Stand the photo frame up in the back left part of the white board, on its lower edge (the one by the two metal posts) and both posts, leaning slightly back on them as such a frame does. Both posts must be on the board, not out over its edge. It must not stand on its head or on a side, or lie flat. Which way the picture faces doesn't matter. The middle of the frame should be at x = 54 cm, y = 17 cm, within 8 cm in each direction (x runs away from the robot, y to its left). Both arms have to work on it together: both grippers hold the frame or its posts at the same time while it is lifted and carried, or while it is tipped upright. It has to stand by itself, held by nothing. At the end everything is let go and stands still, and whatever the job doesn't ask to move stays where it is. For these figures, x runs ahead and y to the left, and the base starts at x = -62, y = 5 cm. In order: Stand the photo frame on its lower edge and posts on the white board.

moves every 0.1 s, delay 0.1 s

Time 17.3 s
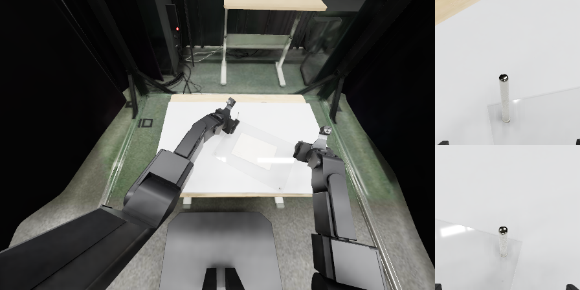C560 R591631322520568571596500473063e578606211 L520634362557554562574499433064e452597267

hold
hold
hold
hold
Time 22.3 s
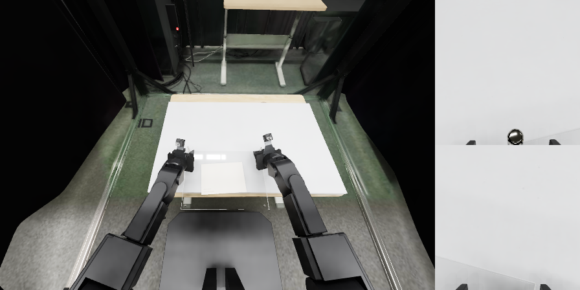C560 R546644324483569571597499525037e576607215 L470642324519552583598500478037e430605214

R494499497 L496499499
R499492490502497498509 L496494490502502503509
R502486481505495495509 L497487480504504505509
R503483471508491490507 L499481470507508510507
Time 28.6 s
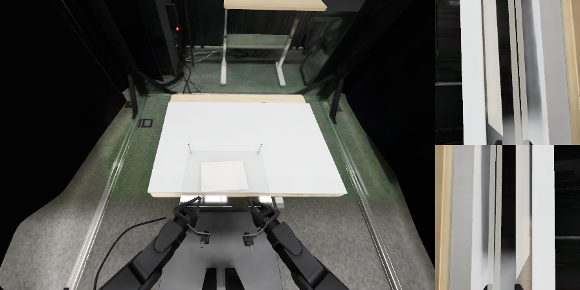C560 R531639273450528582500405533009e601588184 L485640274551529581497595468009e409590191

R503474506498500501493 L499473506498500498493
R502480503494500501495 L498480503494500499495
R502475505492500501495 L498474506492500499495
R502471508490500501495 L498470508490500499495
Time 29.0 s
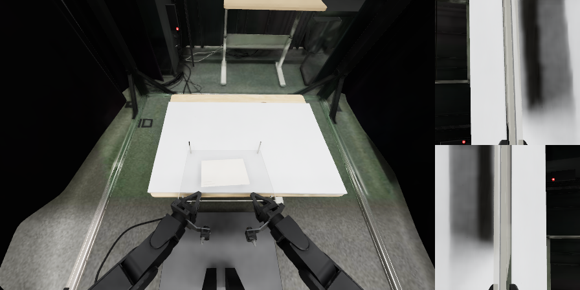C560 R531632276450531581500407536006e604586185 L486632276550531580498594465006e407588191

R499458518488500501495 L496458519487500499495
R496449528486500500494 L494447529486500499495
R492446540487500501494 L490444539488501500494
R490448547489500501494 L488446545489500500494
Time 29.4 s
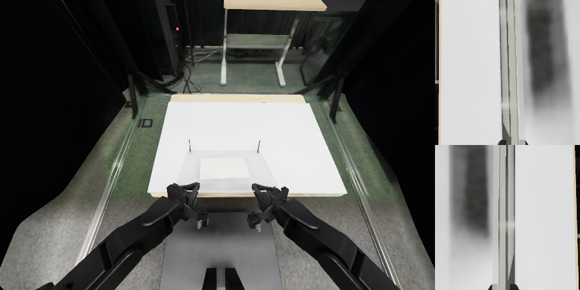C560 R531621280450549571500418557006e607587191 L485622281551550570499582443006e402588198

R490459547493501501494 L485457546493499500494
R492467546496502502495 L487465545497499500495
R495477538493502501495 L489475537494499500495
R499485529497503500495 L492483528
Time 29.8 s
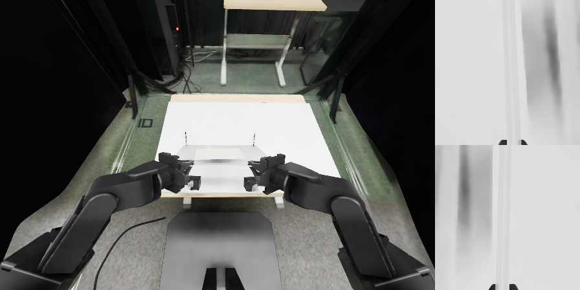C560 R526606296449563558498431573005e596600215 L480607297551564558497569427006e403592218

R497488530497503501495 L491485529497498499495
R495491527492501500495e482505544 L490488527492499499495
R493486542492502501495e487500559 L487483542493498500495
R497489531497501500495 L490486532497498500495
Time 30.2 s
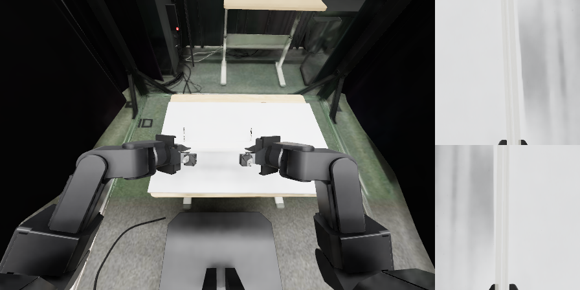C560 R523602307449568553500439579005e585604230 L478602307551569552497561421006e406593231

R497495527495502499495 L489492527495499500495
R494497526490501500495e513484544 L488496526491499501495
R493491541491501500495e521474560 L485489540492499501495
R498491527496499498495 L491491526495500501495e486479531
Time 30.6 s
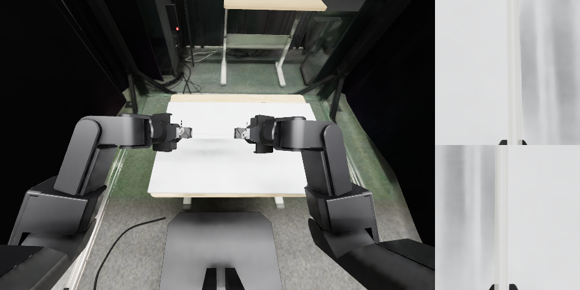C560 R521599316449572547502446584005e585602246 L475599317550573547499555416005e406591244

R497496523494500498495 L490496523494499501495e487478527
R494498525491500499495 L489498525490500501495
R493493538491500499495e509468550 L487492538490500502495
R496491527495500500495e513472536 L490491527495500501495
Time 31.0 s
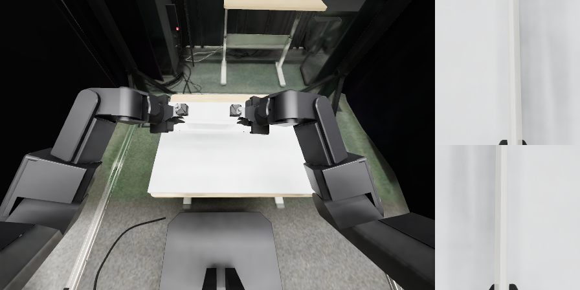C560 R517595329449577538501456590005e589593264 L472594329551578538499544410005e401581259

R499498524494499498495 L492499523493499500495
R497503526490500499495 L491502526490499500495
R495498538489500499495 L489497538489499501495
R496493528494500500495e502470531 L491492528494499501495e498472527
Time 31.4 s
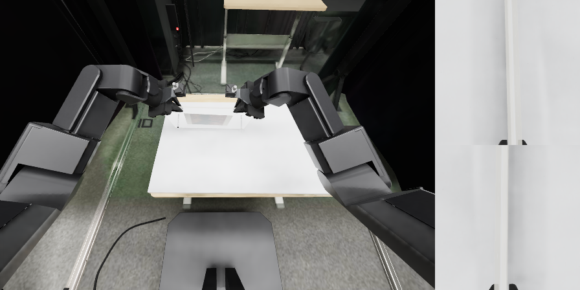C560 R515593340449581529500466594005e590582278 L469593340551581529498534406005e401572270

R497499526493501500495e503469528 L491498526493499501495e499472525
R499504523491500498495 L492503523490500501495
R499502528490500499495 L492501528490500500495
R498498525493500499495 L493497525493499500495
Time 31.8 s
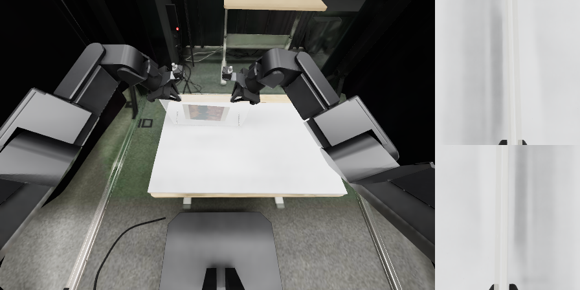C560 R513592350449584520500477597005e589571289 L467592350550584520498524403005e403562281

R498501517494501500495 L493500516494499500495
R499502512495501500495e497481514 L495501512494499500495e503479514
R500501511495500500495e499480514 L496500511495499500495e502478514
R501498511496499499495 L496497511496500500495
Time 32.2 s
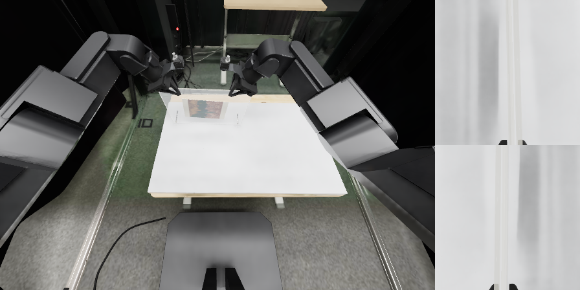C560 R512593356449585513500485599005e585564296 L466592356550586513499515401005e406555289

R501497510497500499495 L496497510497500500495
R501500509497501499495 L496499508496499500495
R499501508497500500495 L496500507496499500495
R500500509496500500495 L496498508497500500495e504481510
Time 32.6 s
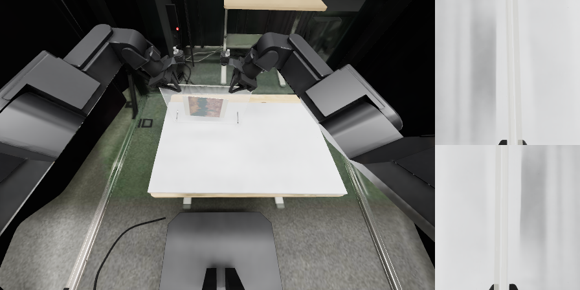C560 R512592359449586509500490599005e584559300 L466592360550586508499511401005e409549293

R501499508 L496498507497500500495e502481509
R499498504 L496496504
R500499502 L497498501
L497500500
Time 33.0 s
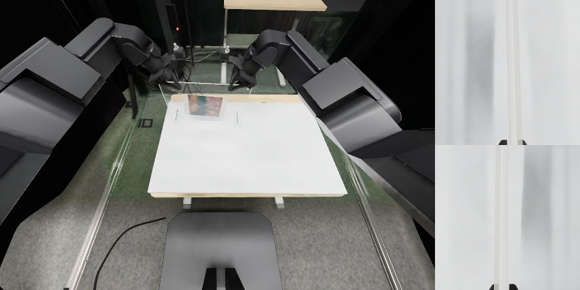C560 R512592362449586506500493600005e582556302 L466591362550586506499508400005e410544296

L497500500
L498499500
L498499500
L498499500
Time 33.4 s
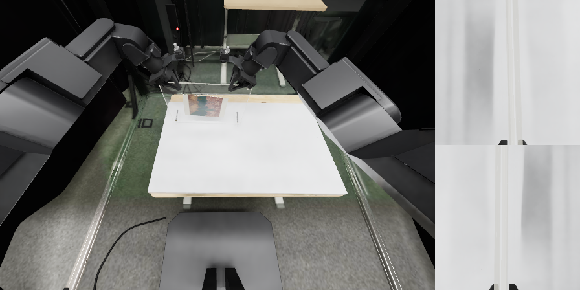C560 R512592362449586506500493600005e582556302 L466591362550586505499507400005e411544296

L498499500
L498499500
L498499500
L498499500
L498499500
L498499500
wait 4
R500503499 L499503501
R500505499 L499505501
R499508499 L499508500
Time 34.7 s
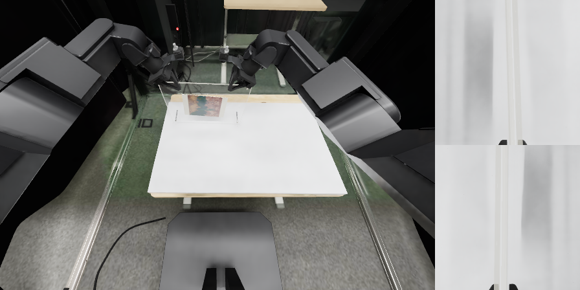C560 R511592362449586506500493600005e581556302 L466591362550586505498507400005e410544296

R500511499 L500510499
R501510498 L502510499e499497500
R502512497 L503511499e499496501
R501513498 L500511499
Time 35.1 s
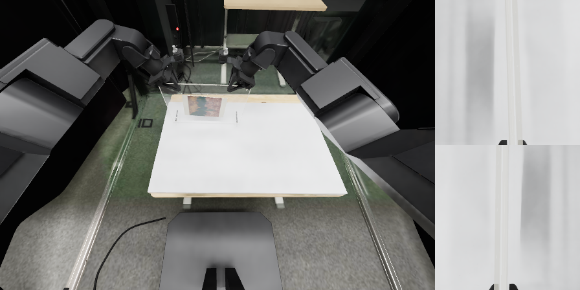C560 R511593362449586507499492600005e581556302 L465593362551586506499508400005e410544296

R500510498 L501508499
R501512497 L501510499
R501514497 L502513499
R502513496 L502512498e500496501
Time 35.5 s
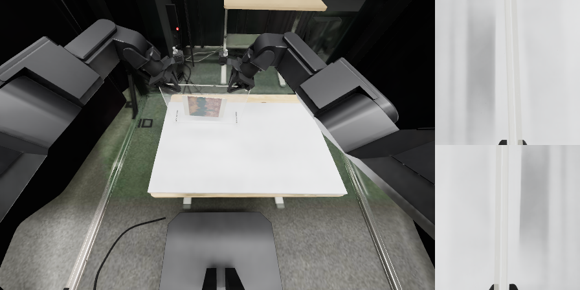C560 R511594362449586507499491600005e581557302 L465594362551586506499508400005e410543296

R502516496 L503514497e500495502
R501518495 L501516497
R500500500500500500495 L500500500500500500495
R500500500 L500500500
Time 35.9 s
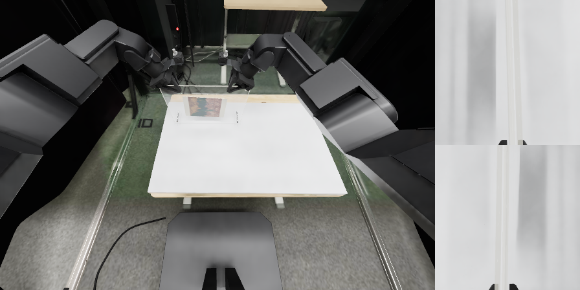C560 R511595363449585508499490599005e581557302 L465595363552585507499509400005e410541297

hold
R500503500 L499502501
R501503504500500500514 L499502505500500501514
R501504508500500500508 L499503508500500501508
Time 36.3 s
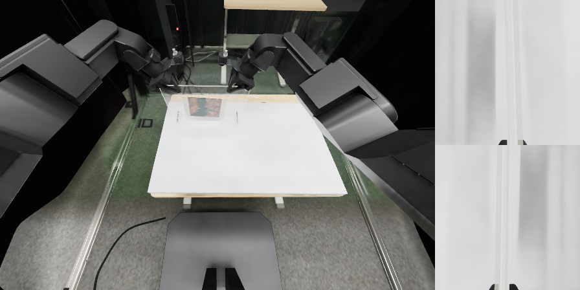C560 R511595363449586508498490599006e580556302 L465595362552585506499508400006e410541297

R502503516501501500509 L502502517501499500509
R497502519 L509505520502499499500
R493500520502501502505 L516504522502500497500
R494501521503501501500 L513504523504500498500e526480517
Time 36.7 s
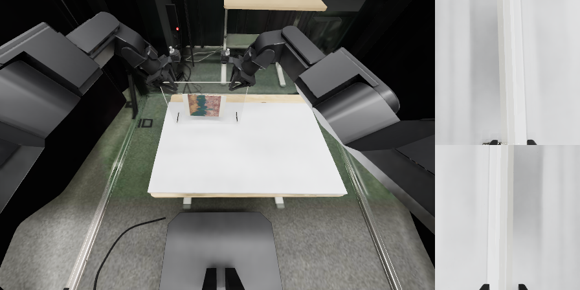C560 R513596368450586510498488599014e578552305 L461595367550586508499510401014e412538299

R496503517504500501511 L510504521504499499512e522481514
R497505514503500499509 L503510514503501504512
R496503506503500499526 L507509507503500501528
R495500500504500500522 L509507501504500501522
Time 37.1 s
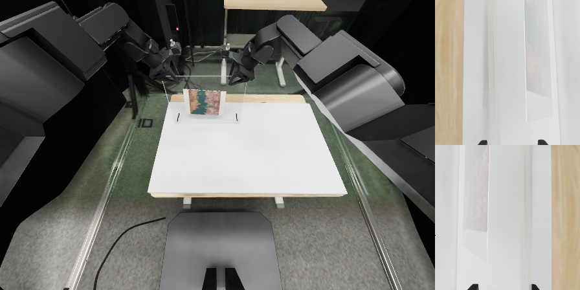C560 R513595377449585516500481598030e575545308 L462594377551585515500518402030e418531304

R493487497507498501523 L512491498506501499523
R493476495509497502512e517508493 L511480496508502498512
R498467492513499502519 L512470492513503497519
R501465486516499500514 L514467486515504497513
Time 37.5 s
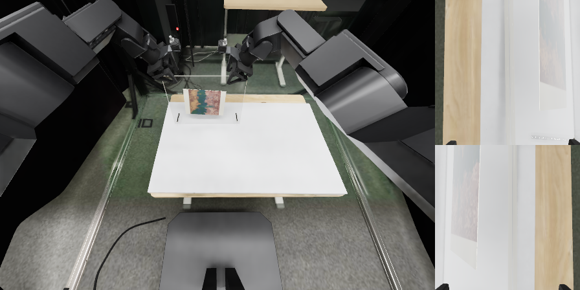C560 R512588378451584524500472596058e578547307 L461588378549584525502527404059e412532300

R494470468517497503523 L514473468516505498523
R492473457518497502516 L515477458517504498516
R492482460514496502525 L516488460513505498524
R492489470509495503517 L517496470508505498517
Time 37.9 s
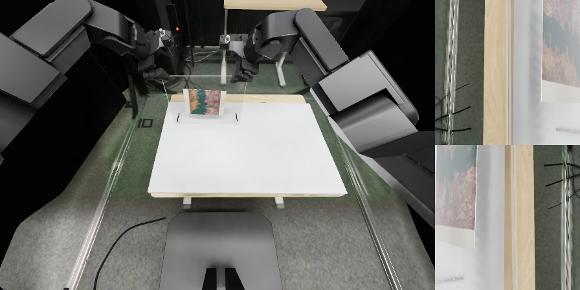C560 R512578369452577542500452588086e588556300 L460577369548577542502547412086e397537288

R494494482506497502510 L518498483505504498510
R499498486505499501500 L515500486504503498500
R501501487504500501500 L509502488503501499500
R500501487503500501500 L507504488503501499500
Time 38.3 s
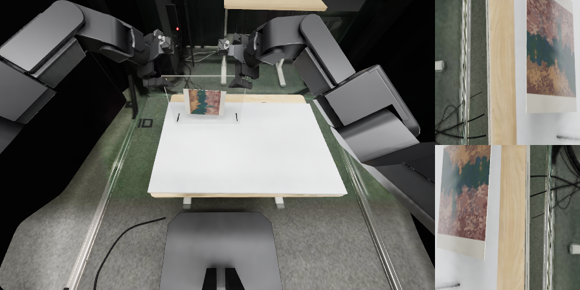C560 R511575363450573546498446584098e591560296 L463575363550573546500553415098e392540283

R500501488503499501500 L509503489503502498500
R500500488503499501500 L509503489503502499500
R501501490 L508502492
R500502493 L508503495
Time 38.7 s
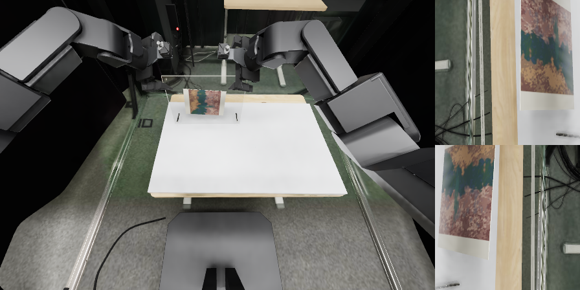C560 R511574360450571549498443582098e593562294 L463574360550572548499556417098e390541280

R500502495 L508503498
R501502496 L507504498
R500502496 L507504498
R500502496 L507504498
R500503496 L507503498
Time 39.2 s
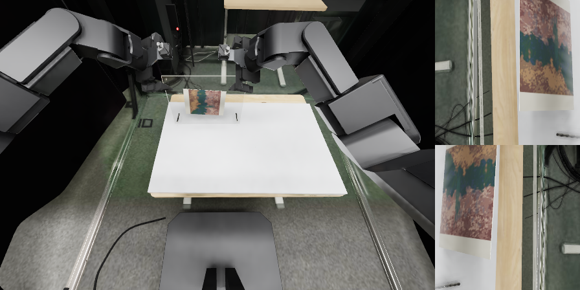C560 R511574359449571549498442582098e593563294 L463575359550572548499557418098e390541280

R501501498 L505501499
L505500500
L504501499
L504502499
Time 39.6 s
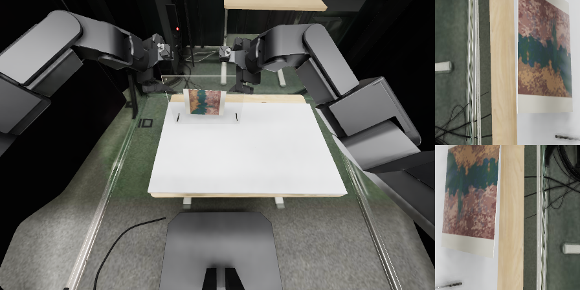C560 R511575359449571549498442582098e593563293 L464575359551571548499557418098e390542280

hold
hold
hold
hold
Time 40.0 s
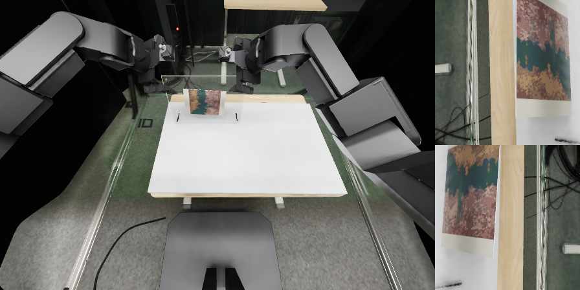C560 R511575359449571549498442582098e593563293 L464575359551571548499557418098e390542280

hold
hold
hold
hold
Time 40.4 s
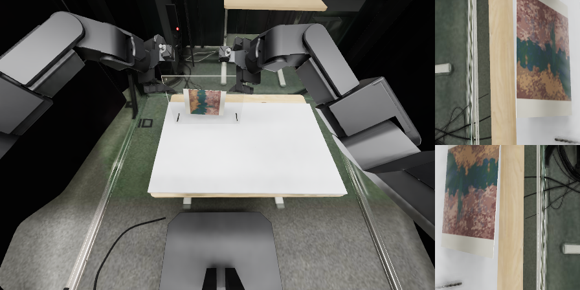C560 R511575359449571549498442582098e593563293 L464575359551571548499557418098e390542280

hold
hold
hold
hold
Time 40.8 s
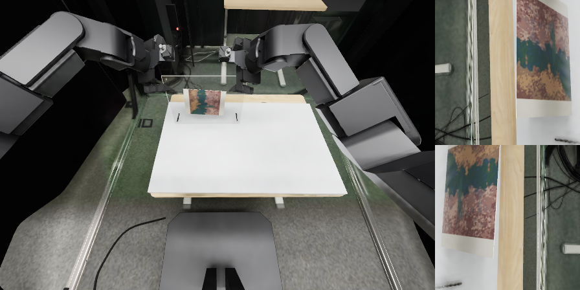C560 R511575359449571549498442582098e593563293 L464575359551571548499557418098e390542280

hold
hold
hold
hold
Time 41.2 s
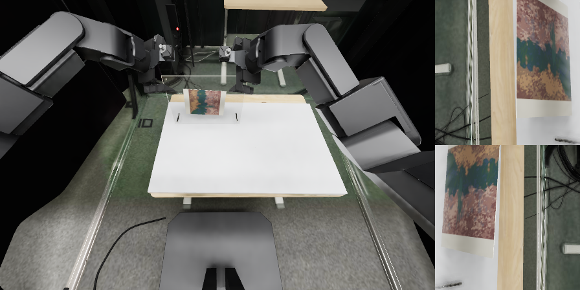C560 R511575359449571549498442582098e593563293 L464575359551571548499557418098e390542280

done
